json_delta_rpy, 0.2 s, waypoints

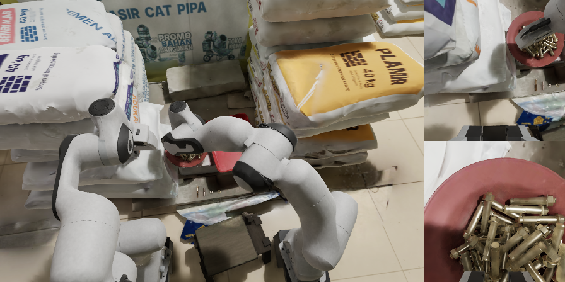R 475 163 203, -3 1 -100, 42 -91 -2, 17. L 302 322 472, 5 0 -100, -3 -100 0, 17. Camera -152 43 1302, 50 -1 -87, -5 -100 -2

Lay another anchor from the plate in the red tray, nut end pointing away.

{"right": {"position": {"x": 7.8, "y": 4.9, "z": -23.7}, "rotation": {"roll": 0.1, "pitch": -0.1, "yaw": -0.4}, "grip": 0.24}, "left": {"position": {"x": 0.1, "y": -0.1, "z": 0.2}, "rotation": {"roll": 0.0, "pitch": 0.1, "yaw": 0.0}, "grip": 0.23}}
